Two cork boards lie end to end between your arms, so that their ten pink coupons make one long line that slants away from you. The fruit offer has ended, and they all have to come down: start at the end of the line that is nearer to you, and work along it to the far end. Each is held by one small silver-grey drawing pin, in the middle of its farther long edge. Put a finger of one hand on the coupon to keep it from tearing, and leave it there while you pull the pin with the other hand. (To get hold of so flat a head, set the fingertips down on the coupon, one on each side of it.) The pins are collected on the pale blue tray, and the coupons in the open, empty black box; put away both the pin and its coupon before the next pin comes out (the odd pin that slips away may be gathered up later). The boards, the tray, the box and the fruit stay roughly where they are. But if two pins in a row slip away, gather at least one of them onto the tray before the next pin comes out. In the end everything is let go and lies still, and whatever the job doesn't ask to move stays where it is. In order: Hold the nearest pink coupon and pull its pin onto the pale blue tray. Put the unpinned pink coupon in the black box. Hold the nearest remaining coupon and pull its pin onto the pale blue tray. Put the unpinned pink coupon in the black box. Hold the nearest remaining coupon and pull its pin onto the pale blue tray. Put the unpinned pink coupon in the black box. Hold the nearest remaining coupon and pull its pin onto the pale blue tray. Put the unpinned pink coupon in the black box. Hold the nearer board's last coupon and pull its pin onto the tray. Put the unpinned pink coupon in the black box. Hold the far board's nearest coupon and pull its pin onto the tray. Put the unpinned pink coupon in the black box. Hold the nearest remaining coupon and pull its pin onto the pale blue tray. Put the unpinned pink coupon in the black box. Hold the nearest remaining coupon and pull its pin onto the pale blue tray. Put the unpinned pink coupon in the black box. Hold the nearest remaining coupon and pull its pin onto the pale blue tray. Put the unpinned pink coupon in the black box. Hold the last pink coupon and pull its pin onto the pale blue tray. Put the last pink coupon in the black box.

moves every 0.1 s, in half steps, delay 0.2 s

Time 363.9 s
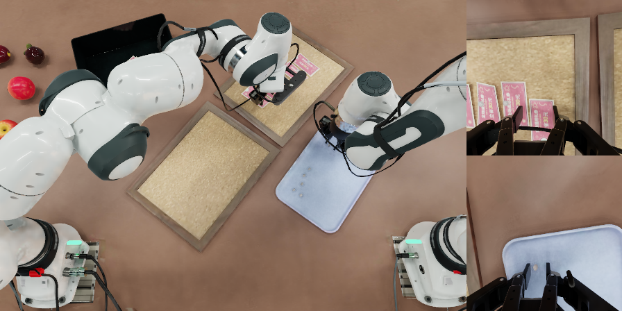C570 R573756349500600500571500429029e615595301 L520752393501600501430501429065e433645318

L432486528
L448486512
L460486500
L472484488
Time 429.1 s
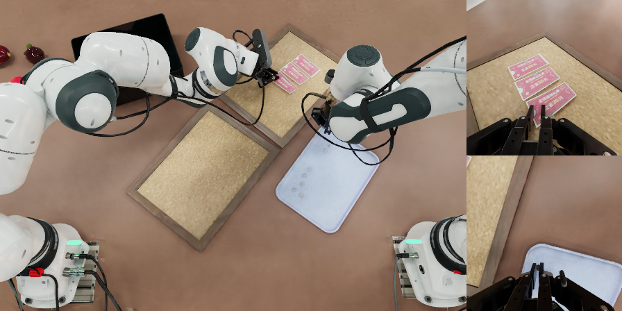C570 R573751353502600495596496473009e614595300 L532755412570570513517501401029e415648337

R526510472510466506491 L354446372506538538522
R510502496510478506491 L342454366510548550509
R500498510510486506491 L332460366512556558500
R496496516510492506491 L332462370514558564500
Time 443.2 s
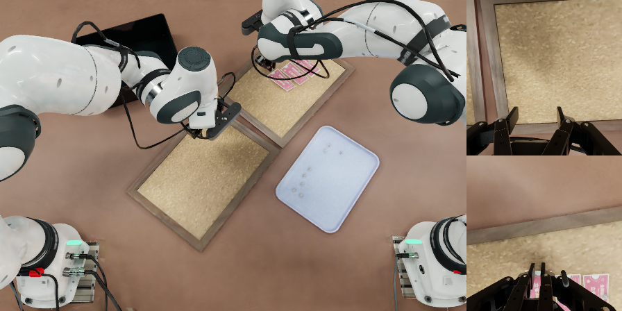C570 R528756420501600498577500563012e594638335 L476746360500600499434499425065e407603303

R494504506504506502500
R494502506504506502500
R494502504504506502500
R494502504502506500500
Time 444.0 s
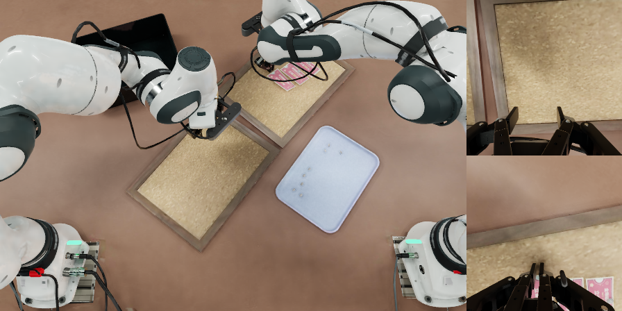C570 R528758420500600499579501561010e594639336 L476746360500600499434499425065e407603303

hold
hold
hold
hold
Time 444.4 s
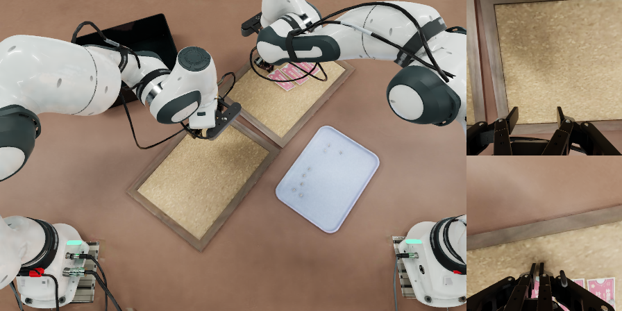C570 R527759420500600499579501561010e594639336 L476746360500600499434499425065e407603303

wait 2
R504498496
R504496492
R506496490
R508496488
R512496484
R514496480
R518496476
R520494472
R524494466
R528494462
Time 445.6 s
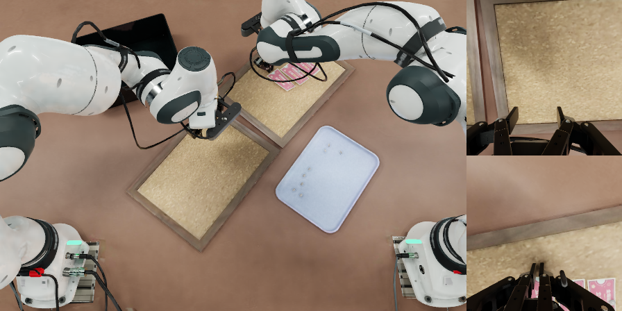C570 R527759420500600500579500561010e594639336 L476746360500600499434499425065e407603303

R532494458
R534494458
R536494456
R536494456
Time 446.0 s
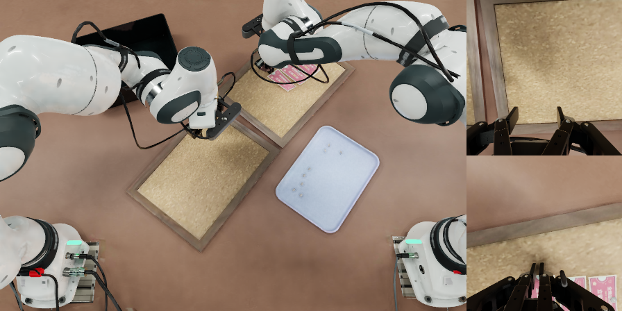C570 R528759418500600500579500561010e594637335 L476746360500600499434499425065e407603303

R536494456
R536494456
R538494456
R538494456
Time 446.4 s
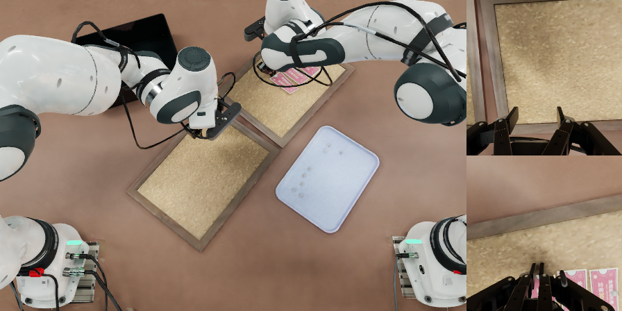C570 R530759416500600500579500561010e595634334 L476746360500600499434499425065e407603303

R534494460
R530494466
R526490470
R524486474
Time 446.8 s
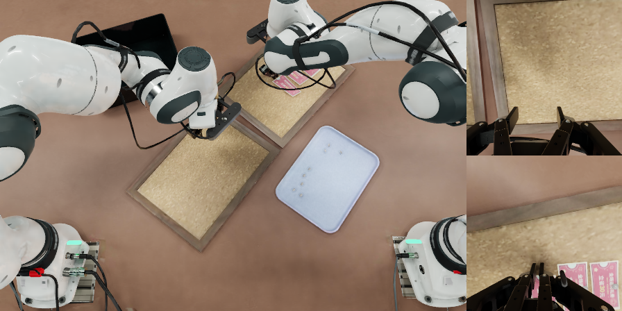C570 R531759414500600500579500561010e596632333 L476746360500600499434499425065e407603303

R522474476
R522460478
R530454468500500500540
R536450458500500500540
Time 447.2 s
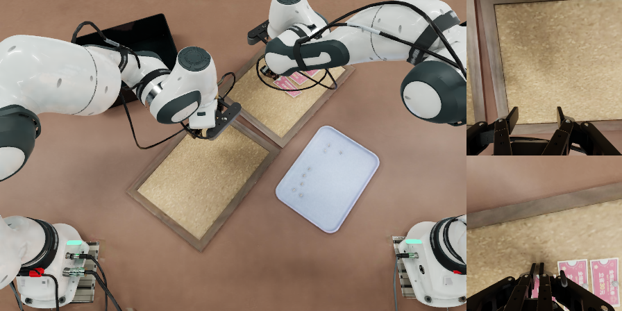C570 R532758413500600500579500561010e596630332 L476746360500600499434499425065e407603303

R552450436498500500540
R562452420498500500540
R570462410500500500529
R574468402500500500516
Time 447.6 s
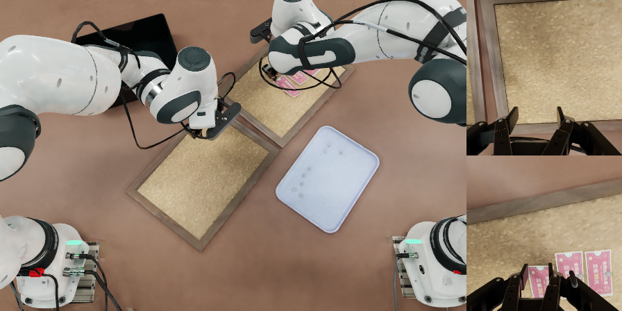C570 R535754410501600500579500561049e598625330 L476746360500600499434499425065e407603303

R570474406
R564478412
R552480430
R540480444
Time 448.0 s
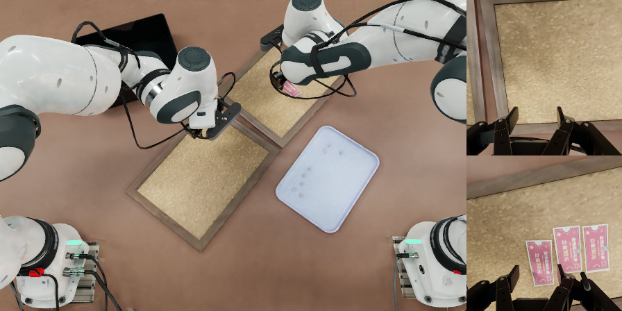C570 R543752400501600500579499561065e602617325 L476746360500600499434499425065e407603303

R530480458
R522482466
R516482472
R514482474
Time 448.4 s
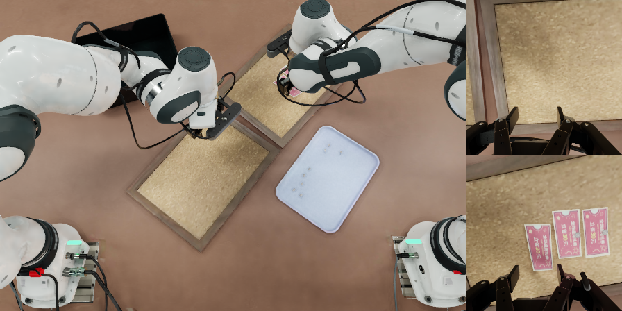C570 R546752397501600500579499561065e603614323 L476746360500600499434499425065e407603303

R514482476
R514482476
R514484476
R512490476
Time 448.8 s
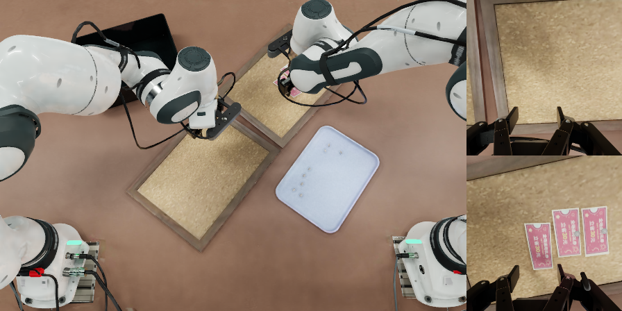C570 R547751396501600501579499561065e604612322 L476746360500600499434499425065e407603303

R508498482
R504504492
R500506500
R498506504
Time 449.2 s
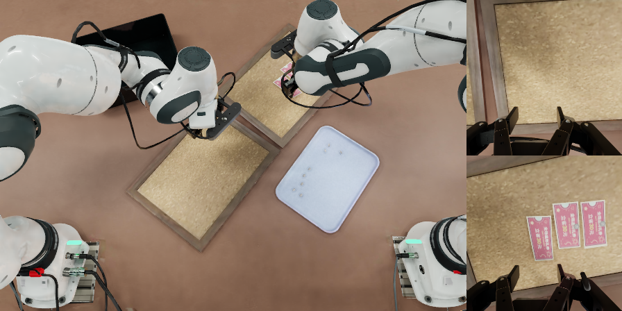C570 R548749393500600500579500561065e606610320 L476746360500600499434499425065e407603303

R496506506
R496506506
R496506506
R496506506
R496506506
R496506506
R496506506
R496522510498498500500
R496538512498496500500
R496550516500494500500
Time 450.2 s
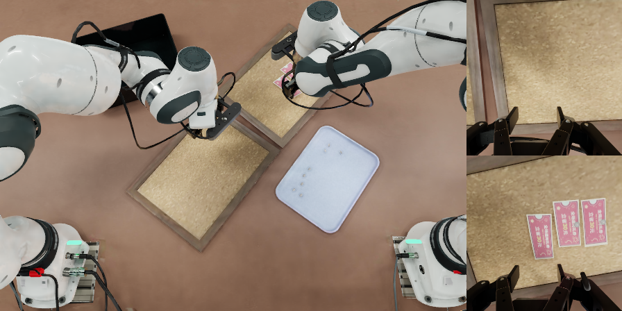C570 R548750393500600500579499561065e606610321 L476746360500600499434499425065e407603303

R496556516500492502500
R498550514500494502500
R500538510
R500524508
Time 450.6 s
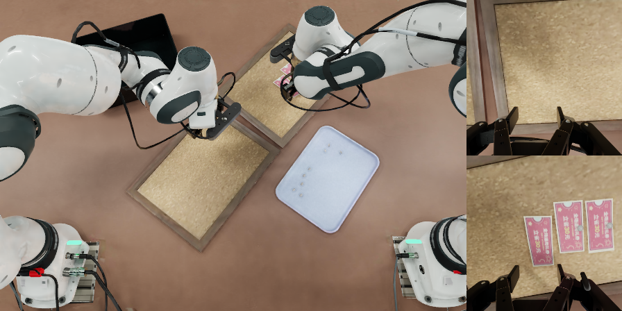C570 R548756394500600500579500562065e605613323 L476746360500600499434499425065e407603303

R500512506
R500506506
R500504506
R502502504
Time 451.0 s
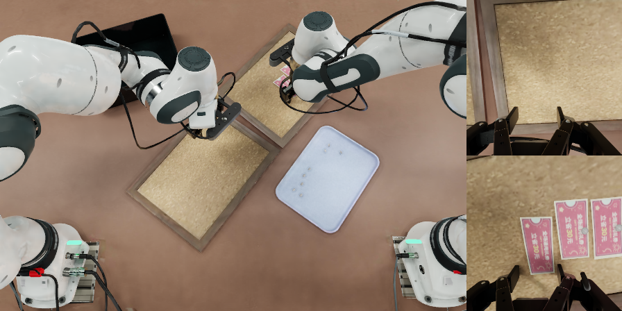C570 R548760395500600500579500562065e604616326 L476746360500600499434499425065e407603303

R502504504
R502504504
R502504504
R502504504
R502504504
R502504502
R502504502
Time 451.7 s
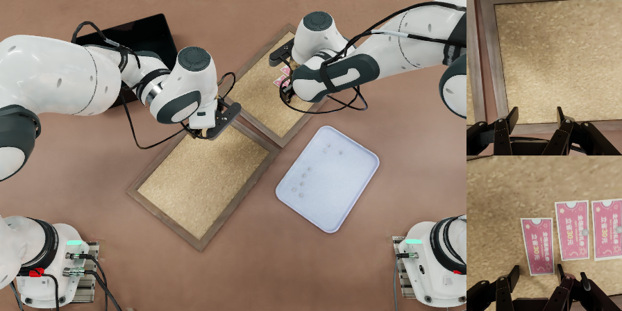C570 R548760395500600500578500563065e604616326 L476746360500600499434499425065e407603303

R502502502500500500460
R502500500498500500460
R502502500498500498460
R508502492498500498460
